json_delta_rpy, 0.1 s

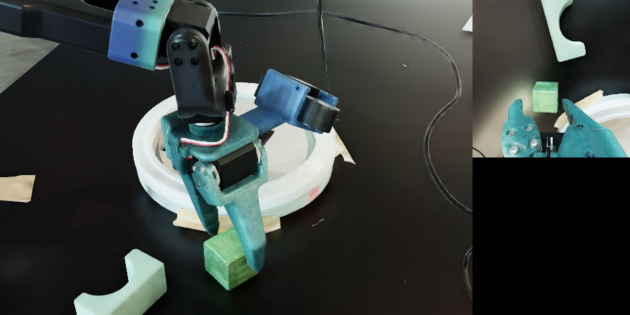R 254 30 33, 8 -3 -100, -81 58 -8, 46. Camera 368 -316 373, -23 77 -60, 96 28 -2

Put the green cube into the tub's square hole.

{"arm": {"position": {"x": 1.0, "y": -0.6, "z": -1.5}, "grip": 0.30}}
